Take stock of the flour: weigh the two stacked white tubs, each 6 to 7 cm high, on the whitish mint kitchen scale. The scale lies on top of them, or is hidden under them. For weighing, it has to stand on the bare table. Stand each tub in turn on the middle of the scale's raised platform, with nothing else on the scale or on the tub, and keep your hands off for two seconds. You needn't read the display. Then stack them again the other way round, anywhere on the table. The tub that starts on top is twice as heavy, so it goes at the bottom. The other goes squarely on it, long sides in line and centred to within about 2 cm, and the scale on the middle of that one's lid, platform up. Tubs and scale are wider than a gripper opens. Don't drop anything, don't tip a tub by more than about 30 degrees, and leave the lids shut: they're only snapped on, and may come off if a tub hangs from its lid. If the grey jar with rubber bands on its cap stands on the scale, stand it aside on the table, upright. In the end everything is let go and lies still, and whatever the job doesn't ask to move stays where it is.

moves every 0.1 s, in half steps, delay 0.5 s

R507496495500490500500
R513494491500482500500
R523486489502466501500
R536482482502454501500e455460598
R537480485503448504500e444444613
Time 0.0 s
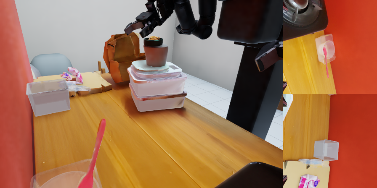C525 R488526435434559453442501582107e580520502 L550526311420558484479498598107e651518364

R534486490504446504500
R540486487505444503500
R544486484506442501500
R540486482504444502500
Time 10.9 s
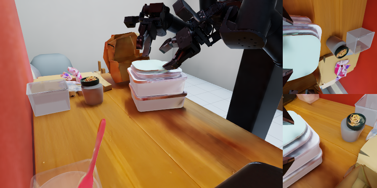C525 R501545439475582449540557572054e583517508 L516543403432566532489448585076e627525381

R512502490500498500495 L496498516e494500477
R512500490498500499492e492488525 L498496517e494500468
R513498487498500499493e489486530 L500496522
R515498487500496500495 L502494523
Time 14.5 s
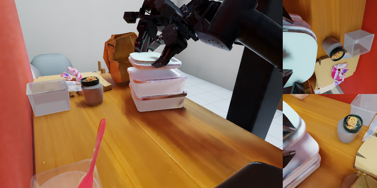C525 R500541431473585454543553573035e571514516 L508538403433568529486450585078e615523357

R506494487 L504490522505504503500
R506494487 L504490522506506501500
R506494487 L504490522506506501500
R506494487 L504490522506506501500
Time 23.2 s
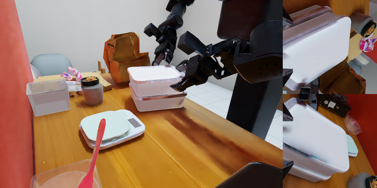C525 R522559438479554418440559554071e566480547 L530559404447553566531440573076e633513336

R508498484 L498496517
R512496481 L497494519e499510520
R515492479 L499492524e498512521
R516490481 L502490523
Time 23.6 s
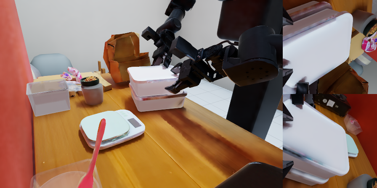C525 R521560433479553418440560554071e565486544 L527560408447553566531440573076e630515339

R517490484e511508496 L504488522
R518486487e510504498 L505484521504502500495
R518482487496498496500 L505480521507502499495
R514476485496498496508 L502474519506502501505
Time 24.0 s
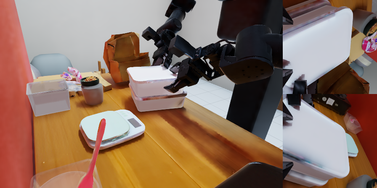C525 R520560432477554419441558556075e566487543 L526560409446555564530442575079e629516341

R509470482 L498468517506504501500
R504464479496496500500 L495460515508504502500
R502460479496496500500 L490454511507504504500
R499456475495496502500 L487448509507502504500
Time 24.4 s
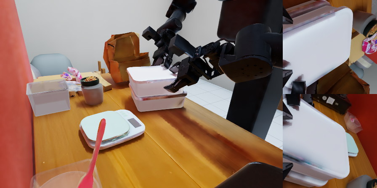C525 R521560431478555420442558557076e566488543 L527560409446556563529442576079e629517341

R498454472493498501500 L486446506507502504500
R502466479494498499500 L490458511506504505500
R505478485496496500500 L496470518506504505500
R509484487 L500478522507504504500
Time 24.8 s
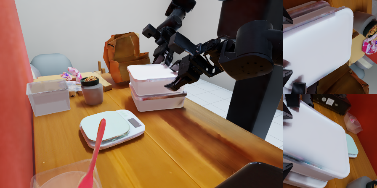C525 R520556430478556420442558557077e565487543 L526557408447556563529442576079e628516341

R509484487496496500500 L500480522508504502500
R509484487494498499500 L501480521508504502500
R509484487494498499500 L501480521508504502500
R509484487494498499500 L500480522507504504500
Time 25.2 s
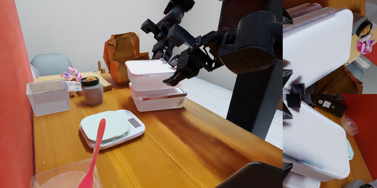C525 R519552428478556420442558557077e564487543 L525553406446556563529442576079e627516340

R509484487494498499500 L500480522507504504500
R509484487494498499500 L502480523508504502500
R509484487494498499500 L502480523508504502500
R509484487494496499500 L502480523508504502500
R509484487494496499500 L502480523508504502500
R509486487494498499500 L502480523508504502500
R509486487 L502480523508504502500
R508486488 L502480523508504502500
R507486463494494499500 L501480507508502502500
R506486438495492497500 L498480490508500502500
R500482411494488499500 L495480466508496502500
R490478394493486501500 L493480452510494503500
R478474384491484500500 L485480441510492503500
R469472379489484499500 L479480436510490503500
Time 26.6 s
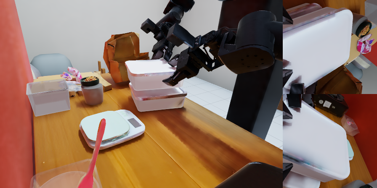C525 R519553427478556420441558556078e562489541 L524553404446556562528442577078e627515339

R453468385488482501500 L463478441510490503500
R443470391488482501500 L448480447510490503500
R425470409489484499500e427532405 L428478466509490504500e450516515
R419472426492484498500 L414478479509490504500e434520525
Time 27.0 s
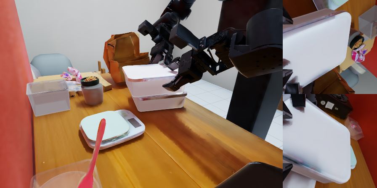C525 R516554412485558420437557553078e555500531 L522553389441557557522443579078e629513335

R412474435491484500500 L405478488509492504500
R412478438491484500500 L403482489506492505500
R422496432494484499500 L412496483506492505500
R434508422494484499500 L423508475506492505500
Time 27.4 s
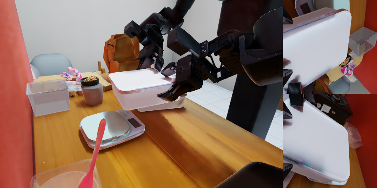C525 R504554395494557418432558546078e541509514 L512554373435557551513443581078e625512333

R458520427494486499500 L443522476504494504500
R473526437494488499500 L457528483504496504500
R493524461495492497500 L479526498505500503500
R502516479496496498500 L491516509505502503500
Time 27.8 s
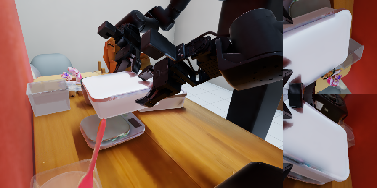C525 R484555386501556417428558539078e527509498 L495555366431556546506442581078e613514336

R507514486 L493510514504502504500e495508515
R509514487 L491510513504502504500e492508516
R510506485495498497500 L493502514505502503500
R512498486 L493494514
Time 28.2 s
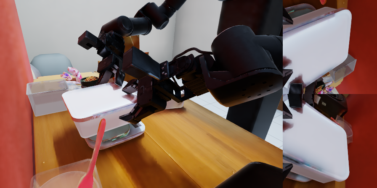C525 R475563378506556417426559534078e520507486 L488564358428556542502442581078e606513337

R507498499 L501494503
R501500512 L509496491
R497498519 L514494485
R494498526 L519494480
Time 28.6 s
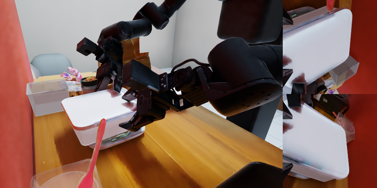C525 R474567378506555417426559534077e520507484 L488567358428555543503441581077e606514339

R497488532 L523484480
R499482538e509502531 L530476481500500500514
R509462536e513502540 L531456491
R523444530 L534440504500498500496
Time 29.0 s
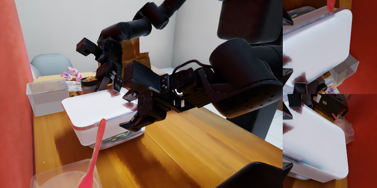C525 R474566380507553416426560531075e519506486 L490566357428554544504440580075e608513337

R523450525 L528444507501498503488
R518464522 L523458503499500502490
R512484513 L513480500
R504498506 L503492499e503506508
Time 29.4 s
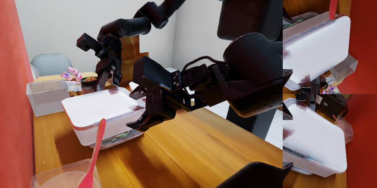C525 R474561385508553416427560532075e520506491 L495561354428554544504440580086e612513335

R503506504 Le500506509
R503504504
R503504504
R501504503
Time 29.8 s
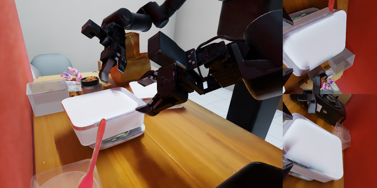C525 R478552388507553416426560531075e522505497 L499552355428553544505440580074e618513334

R501504503
hold
hold
hold
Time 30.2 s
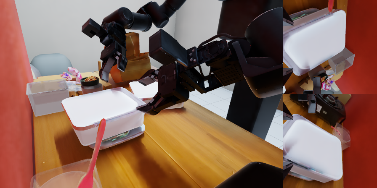C525 R478552389508553416426560531075e522505497 L499552355428553544504440580074e618513334

hold
hold
hold
hold
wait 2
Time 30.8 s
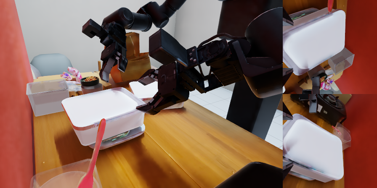C525 R478552389508553416426560531075e522505497 L499552356428553544504440580074e618513334

hold
hold
hold
hold
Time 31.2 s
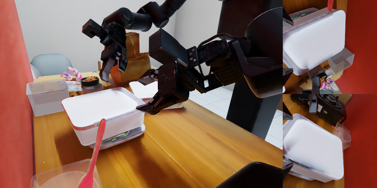C525 R478552389508553416427560531075e522505497 L499552356428553544504440580074e618513334

hold
hold
hold
R494514495 L493516496
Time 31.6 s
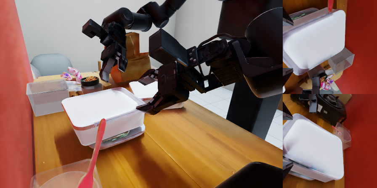C525 R478552389508553416427560531075e522505497 L499552356428553544504440580074e618513334

R487530489 L485532495
R485544481 L476548495
R480550477 L471554495
R485546472 L469552500
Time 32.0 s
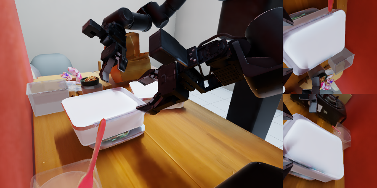C525 R478552389508553416427560531075e522506496 L499552356428553544504440580074e617513335

R488538467 L467544504
R497520465 L470524510
R504506466 L476510512
R505496471 L482502513
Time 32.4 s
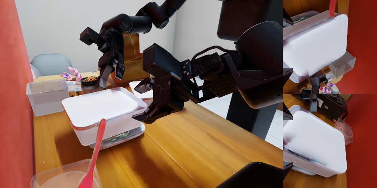C525 R475562387507554416427560532075e521506492 L495561354427553544504440580074e614514336

R507496477 L488502514
R510494480 L493500514
R512492481 L492498516
R517490479 L492498521
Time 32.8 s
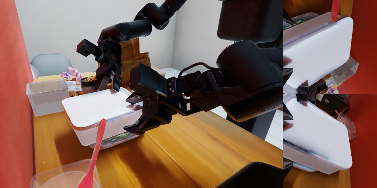C525 R474568382508554416427560532075e520507486 L490567356428553544504440580075e608514338

R519492480 L492496525
R515490483 L495494524
R515490483 L495492522
R515486483 L496488521
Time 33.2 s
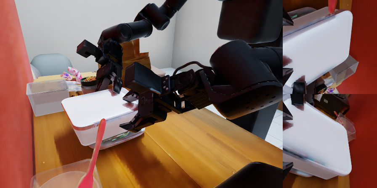C525 R475567379507554416427560532075e521508484 L488567358427553543504440580075e606515339

R515482483 L496484521
R515476487496496498500 L496478525505504503500
R516468490494496499500 L495472527505502503500
R514460494494496499500 L494462530504502504500
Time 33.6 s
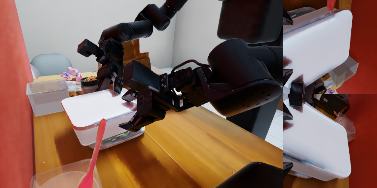C525 R475568378506555417426559534075e521508484 L488567358427555542502441581077e606515340

R514456498494496499500 L494456535504504504500
R513450502494496499500 L496452538504504504500
R513448504494498499500 L495448540504504506500
R512460495493498501500e509504509 L493462532505504507500
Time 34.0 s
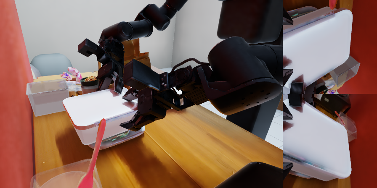C525 R476567379506556417426558534076e521508485 L489567359428556542501441581077e606515340

R511476487494496499500 L493476523506502505500
R513482482493496496500 L494484517
R513482479492496498500 L494482517
R510480480494496499500 L494482517503504504500
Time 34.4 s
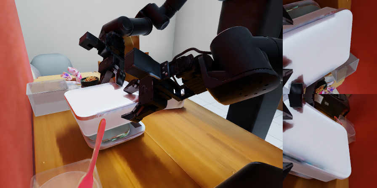C525 R477561383506556418427558535076e521507489 L489561363428556542502442581077e607516341

R512482481494498499500 L494482517504504504500
R512482481494498499500 L492482516504504504500
R513480479494496499500 L490482515504502504500
R512482481494496499500 L492482516504502504500
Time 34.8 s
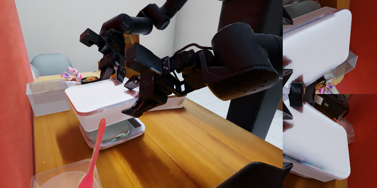C525 R477560384506556418426558534076e522507490 L489560364428555542502441581077e608516341

R512482481494496499500 L492482516503502504500
R511484483494498499500 L491482518504504504500
R511484483494498499500 L491482518504504504500
R511484483494498499500 L491482518504504504500
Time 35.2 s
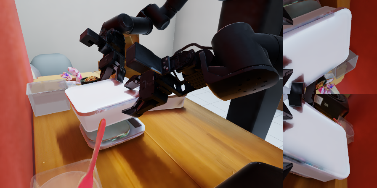C525 R476560384506556418426558534076e522508490 L489560364428555542502441581077e608516341

R511486483494496499500 L491482518504504506500
R511486483496496500500 L493482519504504506500
R513486484 L493482519504504504500
R512486486 L494482521504504504500
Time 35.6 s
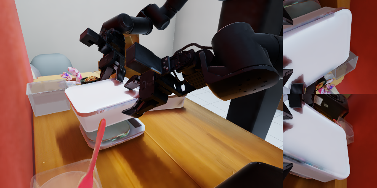C525 R476559384506556417426558534076e522508490 L489560364428556542501441581077e608516341

R512486486 L494482521504504504500
R512486486 L492482521504504504500
R510486485 L492482521504504504500
R510486485 L493482519504504504500
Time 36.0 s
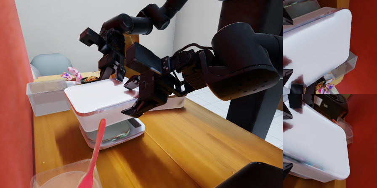C525 R476559383506556417426558534076e522508490 L489560363428555542502441581077e608516341

R524472488 L505468525504502504500
R537458489495496497500 L517454529504502504500
R572464498495496497500 L554460536504502504500
R606478504495494497500 L586474543504502504500
R629492497496492496500 L607488536507502504500
R632492486496492496500 L612488523507502504507
R632490465495492497500 L607484500507502504500
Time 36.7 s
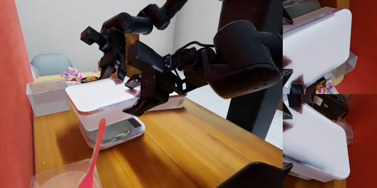C525 R478557384506556417426558534077e524508492 L491557364428556541501442581077e613516341

R626490449495492497500 L605484483507502504500e607470500
R623490434494492495500e556536463 L598488466504500504500e599464498
R618492425494492495500e556536450 L595492458
R622500436494492495500 L597504468504500502500
